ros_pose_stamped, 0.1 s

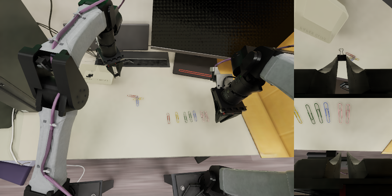R 206 -300 97, -1 0 -100, 0 -100 0, 13. L 437 81 85, 2 3 -100, 42 -91 -2, 19. Camera 57 -5 544, 48 -8 -87, -7 -100 5
right_pose: {position: {x: 0.2062, y: -0.3002, z: 0.0973}, orientation: {x: 1.000, y: -0.001, z: -0.007, w: 0.000}}
right_gripper: {position: 0.0132}
left_pose: {position: {x: 0.4370, y: 0.0805, z: 0.0850}, orientation: {x: -0.976, y: -0.215, z: -0.014, w: 0.011}}
left_gripper: {position: 0.0187}

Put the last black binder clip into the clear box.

right_pose: {position: {x: 0.2061, y: -0.3002, z: 0.0973}, orientation: {x: 1.000, y: -0.001, z: -0.007, w: 0.000}}
right_gripper: {position: 0.0139}
left_pose: {position: {x: 0.4535, y: 0.1281, z: 0.0988}, orientation: {x: -0.991, y: -0.125, z: -0.045, w: 0.019}}
left_gripper: {position: 0.0053}
